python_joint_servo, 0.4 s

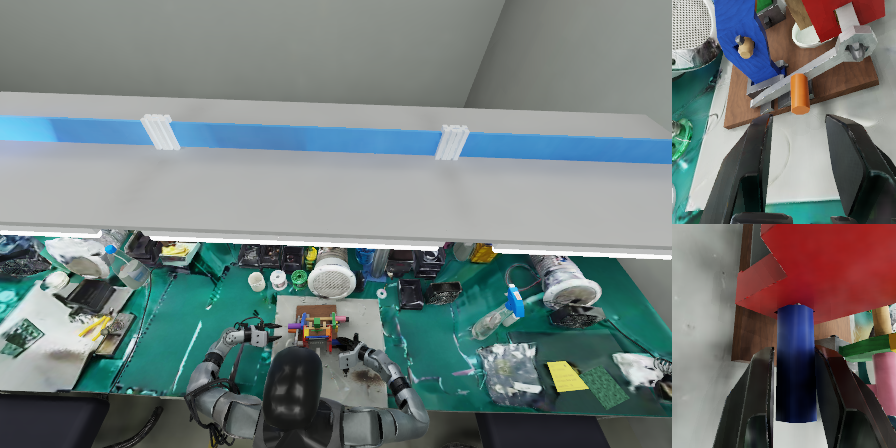R joints -23 -53 33 1 -17 -26 22, 265 -79 45, 42 77 -48, 68 8 73, 19. L joints -35 66 -43 29 -27 -48 -49, 278 146 63, 30 -84 -45, -86 -4 -50, 30. Camera -48 -66 1090, 64 3 -76, 7 -100 2
right.servo_j([-0.404, -0.929, 0.568, 0.013, -0.297, -0.456, 0.387])
right.gripper.move(0.019)
left.servo_j([-0.611, 1.144, -0.751, 0.507, -0.471, -0.839, -0.856])
left.gripper.move(0.030)

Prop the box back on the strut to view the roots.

right.servo_j([-0.409, -0.911, 0.566, 0.036, -0.344, -0.464, 0.342])
right.gripper.move(0.016)
left.servo_j([-0.581, 1.243, -0.724, 0.441, -0.573, -0.843, -0.906])
left.gripper.move(0.031)
